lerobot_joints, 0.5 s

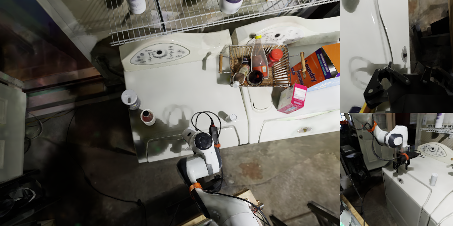R joints -2 5 -7 -132 -1 137 -76, 511 -84 38, 0 -3 -100, -93 36 -1, 88. Camera 529 60 1134, 18 -9 -98, -42 -91 0
{"j1.pos": -1.6, "j2.pos": 4.5, "j3.pos": -7.2, "j4.pos": -132.2, "j5.pos": -1.1, "j6.pos": 137.0, "j7.pos": -75.9, "grip.pos": 99}

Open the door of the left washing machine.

{"j1.pos": -2.4, "j2.pos": 6.0, "j3.pos": -7.1, "j4.pos": -130.4, "j5.pos": 1.3, "j6.pos": 136.8, "j7.pos": -85.3, "grip.pos": 99}
